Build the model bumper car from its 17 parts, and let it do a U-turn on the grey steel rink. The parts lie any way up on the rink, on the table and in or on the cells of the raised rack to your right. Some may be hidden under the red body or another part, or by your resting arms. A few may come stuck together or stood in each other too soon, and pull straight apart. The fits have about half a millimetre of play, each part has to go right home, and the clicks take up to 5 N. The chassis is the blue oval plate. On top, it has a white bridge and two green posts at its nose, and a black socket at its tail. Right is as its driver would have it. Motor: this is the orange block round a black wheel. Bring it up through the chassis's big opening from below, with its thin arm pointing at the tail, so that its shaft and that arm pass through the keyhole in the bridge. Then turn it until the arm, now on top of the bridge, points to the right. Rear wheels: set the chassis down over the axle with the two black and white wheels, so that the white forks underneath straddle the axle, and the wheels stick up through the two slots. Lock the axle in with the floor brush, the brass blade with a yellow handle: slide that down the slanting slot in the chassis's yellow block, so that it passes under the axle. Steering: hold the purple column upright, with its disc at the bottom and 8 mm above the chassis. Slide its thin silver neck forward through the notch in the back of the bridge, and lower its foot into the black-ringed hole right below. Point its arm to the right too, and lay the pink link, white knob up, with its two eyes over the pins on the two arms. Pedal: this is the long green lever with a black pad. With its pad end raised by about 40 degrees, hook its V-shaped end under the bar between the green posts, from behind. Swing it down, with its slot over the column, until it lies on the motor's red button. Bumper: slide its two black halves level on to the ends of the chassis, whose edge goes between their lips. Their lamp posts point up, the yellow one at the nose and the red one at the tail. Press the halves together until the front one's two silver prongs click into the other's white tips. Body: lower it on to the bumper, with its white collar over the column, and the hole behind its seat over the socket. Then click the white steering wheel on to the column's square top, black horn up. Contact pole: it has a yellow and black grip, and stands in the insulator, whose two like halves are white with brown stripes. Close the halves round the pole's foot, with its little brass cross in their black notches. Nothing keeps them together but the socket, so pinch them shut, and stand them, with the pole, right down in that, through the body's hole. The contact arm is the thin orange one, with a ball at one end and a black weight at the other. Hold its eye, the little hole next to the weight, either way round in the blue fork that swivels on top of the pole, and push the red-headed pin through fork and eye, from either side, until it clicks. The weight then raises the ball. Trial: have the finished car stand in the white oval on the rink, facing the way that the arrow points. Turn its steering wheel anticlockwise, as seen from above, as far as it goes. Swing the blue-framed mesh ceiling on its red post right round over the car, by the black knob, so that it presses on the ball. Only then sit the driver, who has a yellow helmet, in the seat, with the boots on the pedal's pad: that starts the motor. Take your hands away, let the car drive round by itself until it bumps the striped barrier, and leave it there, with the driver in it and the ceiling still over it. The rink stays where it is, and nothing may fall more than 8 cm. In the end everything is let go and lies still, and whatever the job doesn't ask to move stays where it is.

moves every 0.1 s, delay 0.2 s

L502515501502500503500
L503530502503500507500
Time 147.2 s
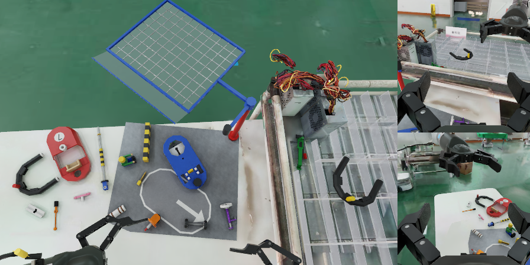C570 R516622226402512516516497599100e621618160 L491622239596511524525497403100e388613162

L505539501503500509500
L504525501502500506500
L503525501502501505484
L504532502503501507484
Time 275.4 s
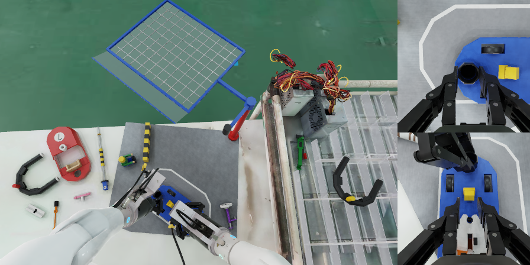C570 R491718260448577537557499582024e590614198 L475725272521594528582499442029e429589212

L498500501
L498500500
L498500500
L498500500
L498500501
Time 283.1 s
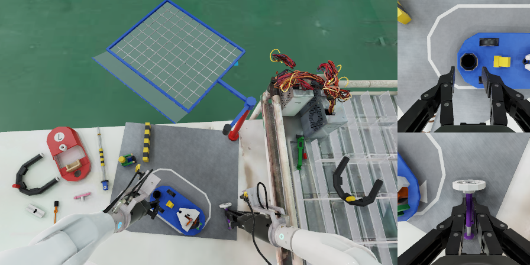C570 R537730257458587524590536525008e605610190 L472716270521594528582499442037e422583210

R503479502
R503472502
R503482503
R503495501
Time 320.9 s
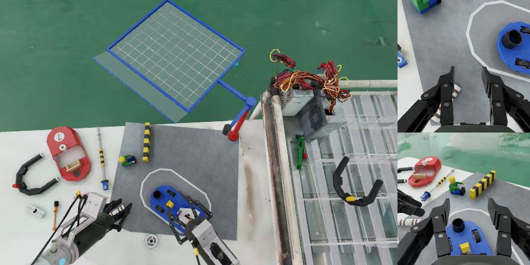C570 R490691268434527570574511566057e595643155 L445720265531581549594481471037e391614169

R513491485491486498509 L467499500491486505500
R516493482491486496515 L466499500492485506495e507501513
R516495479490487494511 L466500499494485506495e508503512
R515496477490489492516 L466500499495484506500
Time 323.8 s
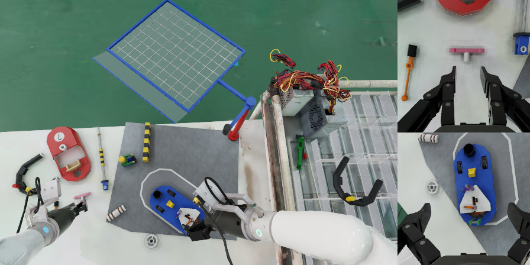C570 R506691256448585513563527573100e577562209 L409723264491594534595499530033e400613183

R499500499
R498499498
R498499498
hold
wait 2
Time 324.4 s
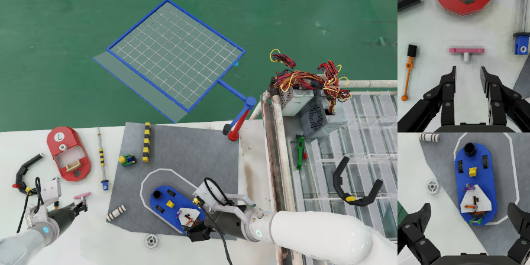C570 R506691255448585512563528573100e577562209 L409723264491594534595499530033e400613183

L498509504500500500489
L496517508500501500489
L496521507499500500493
L498519506
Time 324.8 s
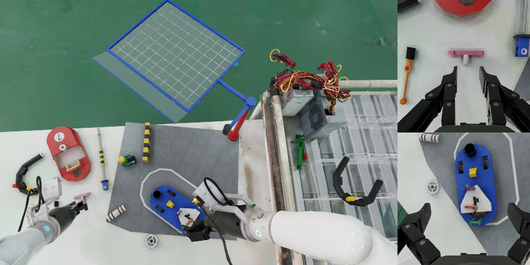C570 R505691256448585512563527573100e576562209 L408727266491594534596499529024e402614184

L501512504
L501507502
L500505501
L500505501
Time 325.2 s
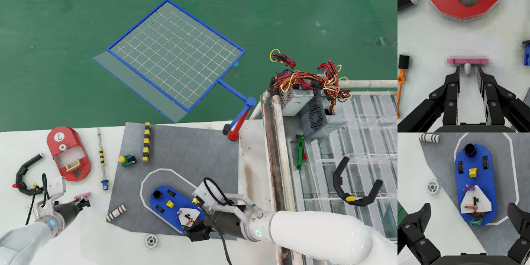C570 R505691256448585512562527573100e576562209 L407732268490594533595499530023e405616186

L500503500500500500477
L500502498500500499477
L501502497500500499486
L501502497499500499493
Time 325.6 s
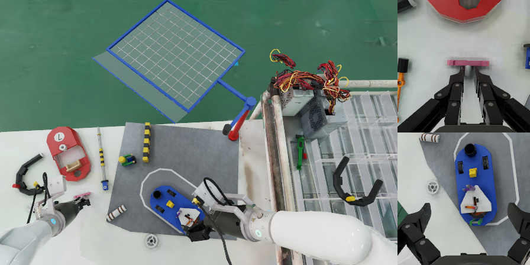C570 R505690256448585512562527573100e576562209 L407733269491594534596499529008e405616186

L501502497499500500493
L501502498499499500493
L501497497
L501491497
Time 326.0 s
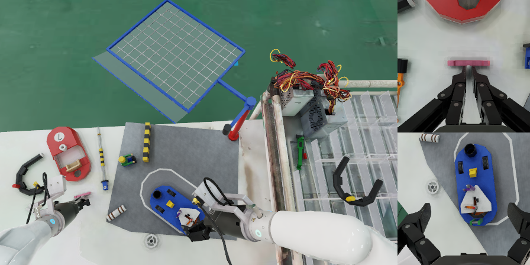C570 R505690256448585512562527573100e576562209 L407732269491594534596499529008e405616186

L499479500
L497471502501500500493
L497480502
L497493499
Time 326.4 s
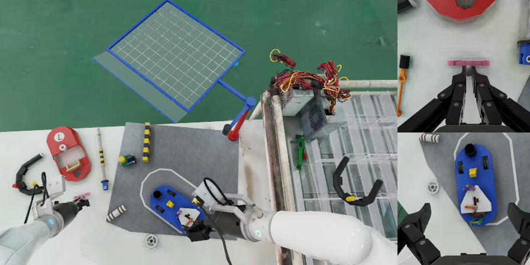C570 R505690256448585512562527573100e576562209 L408726269491594534596499529008e404614186

L498499498
hold
hold
hold
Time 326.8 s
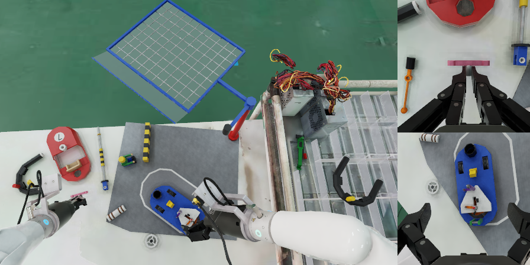C570 R505690256448585512562527573100e576562209 L408724269491594534596499529008e402613185

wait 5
L510498498501494493493
L520497496501489487493
L523497495501488485493
L525496496501488485493
L525496495501488485493
L525496496502489485493
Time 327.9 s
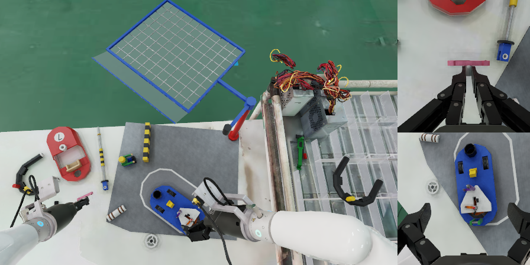C570 R505690256448585512562527573100e576562209 L416722267504594534587480545008e399613182

L524497495501489485493
L524496495501488485493
L525495496501488485493
L525496495500489485493
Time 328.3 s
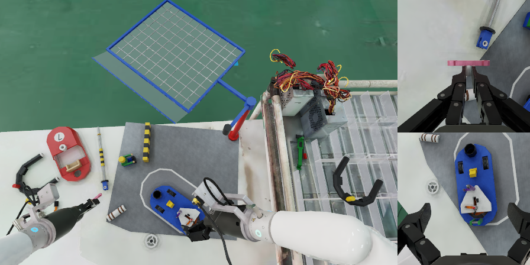C570 R505690256448585512562527573100e576562209 L427720265518591538571461558008e396614176

L525496495500489484493
L525496495500489484493
L524496494500488484493
L526495496500488484493
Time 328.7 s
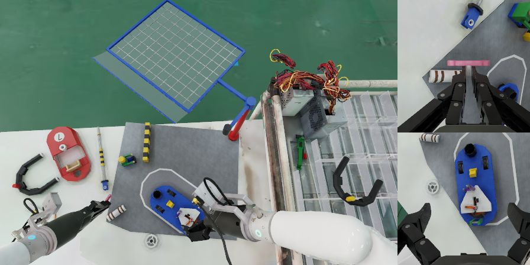C570 R505690256448585512562527573100e576562209 L437719263532585541551448569008e394617170

L526496495500489485493
L526496495499489485493
L525496495499489484493
L525495496499489484493
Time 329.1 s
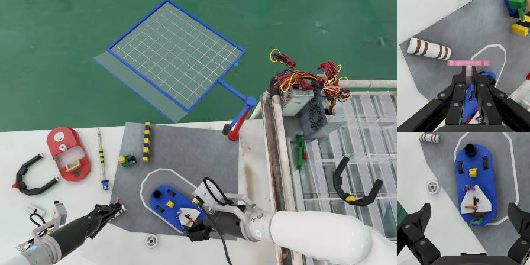C570 R505690256448585512562527573100e576562209 L447717261543578547526440576008e393621162

L527496494499488484493
L529495495499489484493
L529496494498489484493
L528495496498489484493
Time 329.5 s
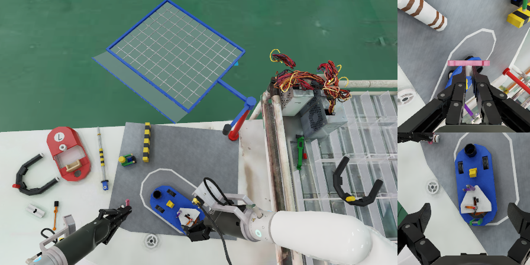C570 R505690256448585512562527573100e576562209 L457714259551568553499439579008e395626154

L528495495498489484493
L527495495497489483493
L528495495497489483493
L527496495497489484493
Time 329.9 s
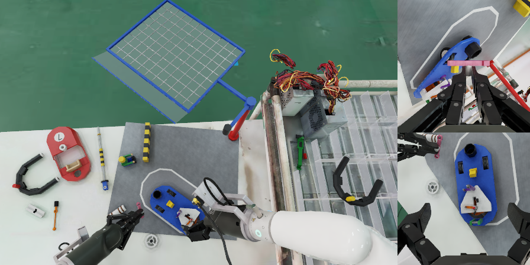C570 R505690256448585512562527573100e576562209 L467712257556558559473446579008e398632146

L528496494496489484493
L528494495496489484493
L527494496496489484493
L527495495496489483493
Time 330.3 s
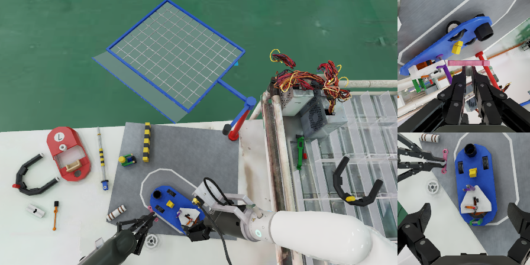C570 R505690256448585512562527573100e576562209 L477710255558548565449459576008e405638138

L527495495495489483493
L527496495494489484493
L525495496495489485493
L524496495496491487493
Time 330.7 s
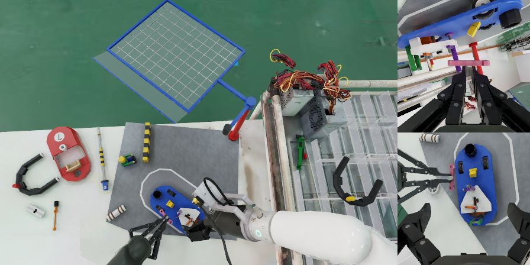C570 R505690256448585512562527573100e576562209 L487708253558540571431478569008e414643131

L518497496497493490493e513505490
L513497499497494492493e509503494
L511500498496495492493
L511501497498496494493
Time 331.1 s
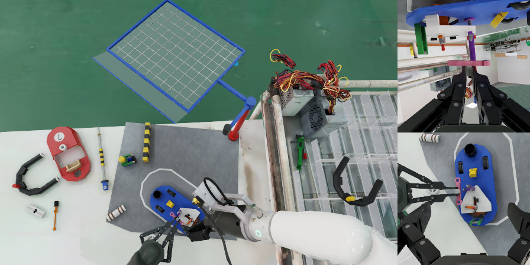C570 R505690256448585512562527573100e576562209 L494707252555535575421493561008e421647126

L508501498498497496493
L505504498e502501500
L502506499
L500509500
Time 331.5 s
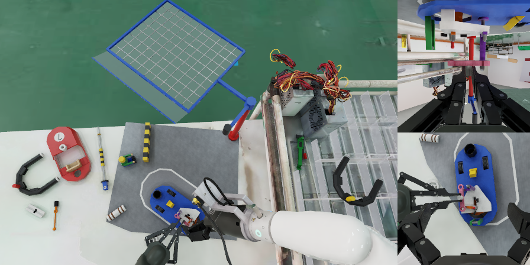C570 R505690256448585512562527573100e576562209 L498707251555534577419499558008e425648124

L502508500
L503504500
hold
hold
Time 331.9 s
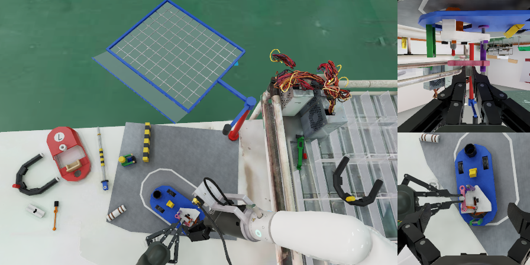C570 R505690256448585512562527573100e576562209 L498710251554535577419499558008e426648125

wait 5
L499501499497499496493
L498503499495498492493
L496505498494499491493
L496505499494499490493
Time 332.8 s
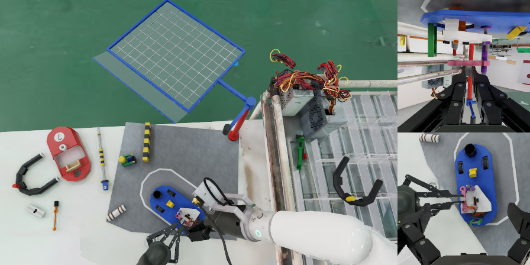C570 R505690256448585512562527573100e576562209 L498710251555534576418506557008e426649125

L497502500497499495493
L498501500
hold
hold
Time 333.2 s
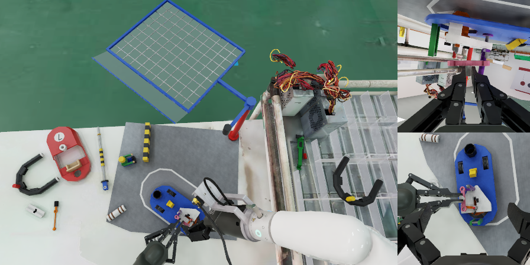C570 R505690256448585512562527573100e576562209 L497711251557533575418516555008e426649127

hold
L500502499
L500503499
L500504500
L500504500500501500493
L499503501
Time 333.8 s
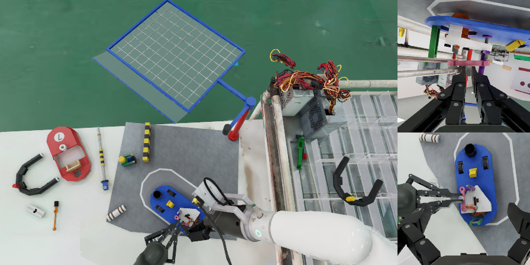C570 R505690256448585512562527573100e576562209 L497713250557534575418516555008e426649127

L498502502
L497501502
L497501503501501499493
L498500503e493498507
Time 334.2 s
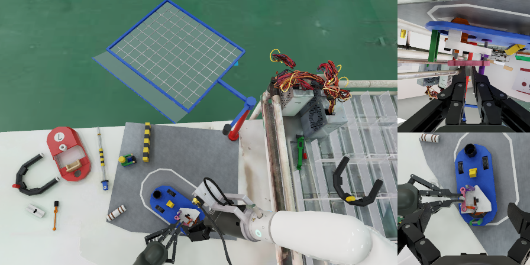C570 R505690256448585512562527573100e576562209 L497714250558534574419516556008e426649128

L498499502e492498503
hold
L498500501
hold
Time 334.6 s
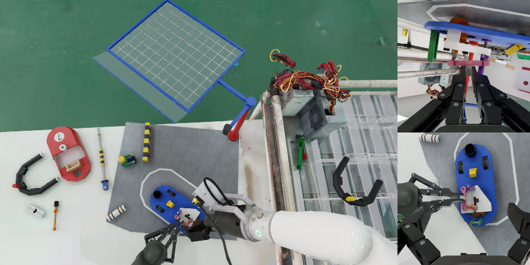C570 R505690256448585512562527573100e576562209 L496714251559533574419516557008e425649130

hold
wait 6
L500501500502499505493
L500502500505499510493
L503503498506500510493
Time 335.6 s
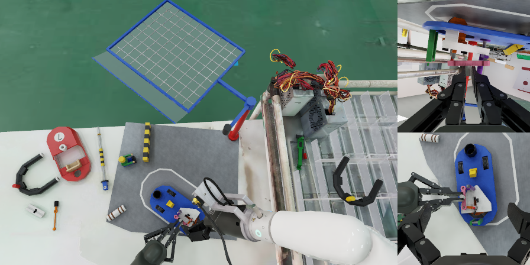C570 R505690256448585512562527573100e576562209 L495714252557533575418513556008e426649129

L502504499505500507493
L501504500502499504493
L501506498
L502504498e498500502
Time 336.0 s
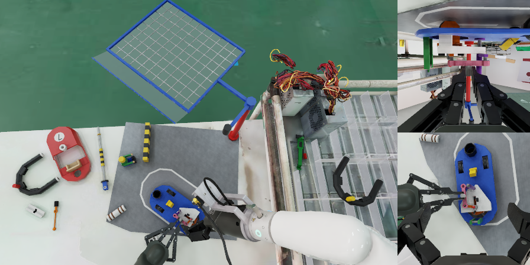C570 R505690256448585512562527573100e576562209 L496715252553534578417500556008e429650126

L502502499e496499503
hold
hold
hold
